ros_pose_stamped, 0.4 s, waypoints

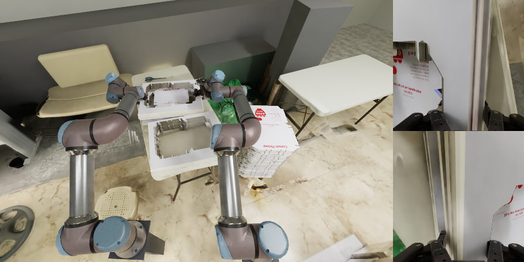R 935 3 86, 27 46 -84, -11 89 45, 57. L 879 418 84, 22 -42 -88, -13 88 -45, 58. Camera -74 -39 958, 62 4 -79, 3 -100 -2
right_pose: {position: {x: 0.9354, y: 0.0031, z: 0.0857}, orientation: {x: -0.020, y: 0.960, z: 0.237, w: 0.146}}
right_gripper: {position: 0.0566}
left_pose: {position: {x: 0.8792, y: 0.4176, z: 0.0838}, orientation: {x: -0.089, y: 0.966, z: -0.224, w: 0.093}}
left_gripper: {position: 0.0581}

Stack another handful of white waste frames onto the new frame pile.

right_pose: {position: {x: 0.9362, y: 0.0051, z: 0.1224}, orientation: {x: -0.022, y: 0.959, z: 0.240, w: 0.151}}
right_gripper: {position: 0.0167}
left_pose: {position: {x: 0.8800, y: 0.4147, z: 0.1186}, orientation: {x: -0.086, y: 0.966, z: -0.226, w: 0.096}}
left_gripper: {position: 0.0179}
